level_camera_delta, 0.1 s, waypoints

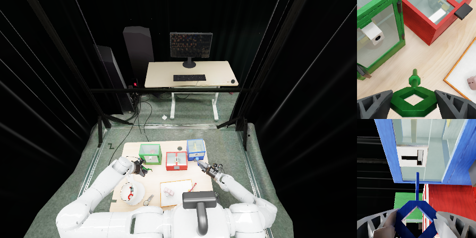R 150 1154 485, -79 0 62, 0 100 0, 40. L -256 1062 406, 35 89 29, 71 -5 -70, 42. Camera 1274, -1 77 64, 100 1 0

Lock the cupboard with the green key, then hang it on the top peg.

R501499501500500500460 L469490527485507515458
